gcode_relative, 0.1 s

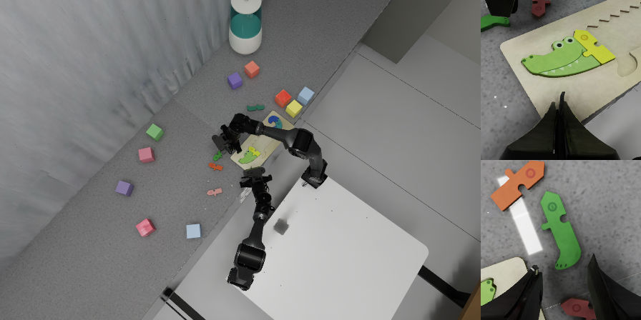R 400 -132 40, 14 27 -95, 94 -33 4, 41. L 237 -109 17, 63 -45 -63, -61 -79 -5, 0. Camera 80 183 1365, 17 -22 -96, -79 -61 0

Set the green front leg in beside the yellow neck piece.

T1 G91 G1 X1.3 Y0.9 Z-0.9 A0.1 B-0.3 C0.9 S41.4
